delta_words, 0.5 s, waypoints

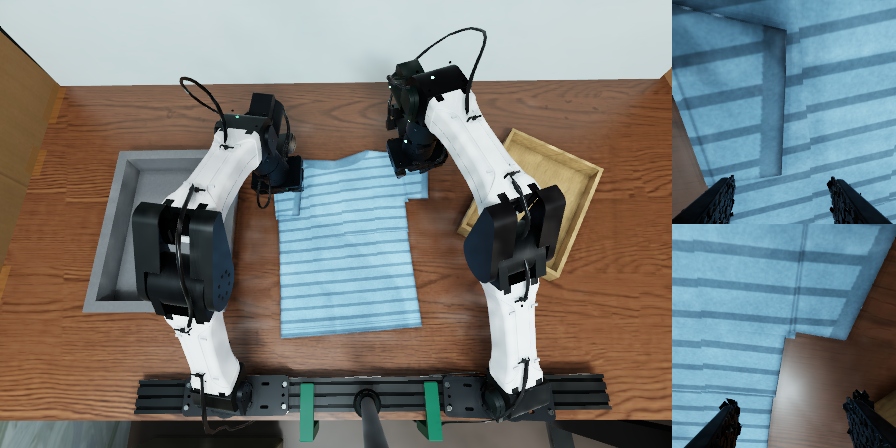R 136 688 370, 1 100 -2, 97 -1 23, 43. L -118 727 354, 20 98 7, 98 -20 -3, 40. Camera 799, -3 94 35, 100 3 0

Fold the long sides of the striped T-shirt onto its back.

R left 3 up 16 near 11 cw 2 tipleft 1 open 1 L right 2 down 5 away 8 cw 2 tipleft 1 open 1
